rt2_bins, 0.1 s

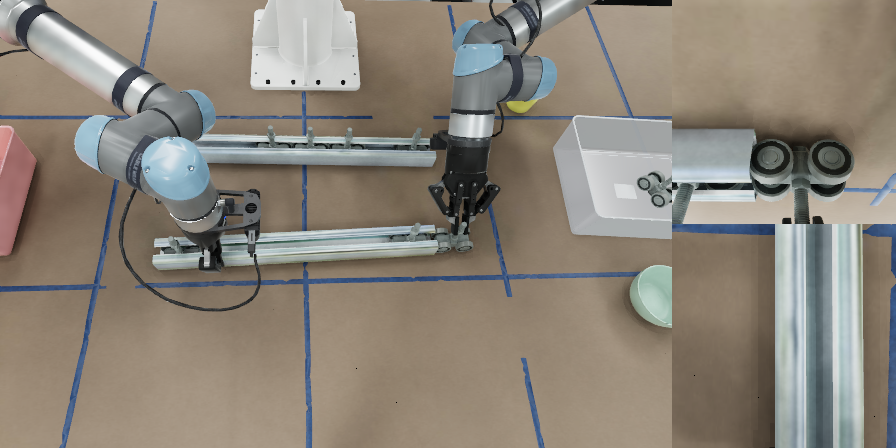R 538 -175 24, 0 0 -100, 100 3 0, 54. L 524 289 73, 70 1 -71, -3 100 -2, 17. Camera 853 -6 814, -42 7 -91, 5 100 5

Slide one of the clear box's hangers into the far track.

0 128 128 128 128 128 128 214 128 119 128 128 128 128 255
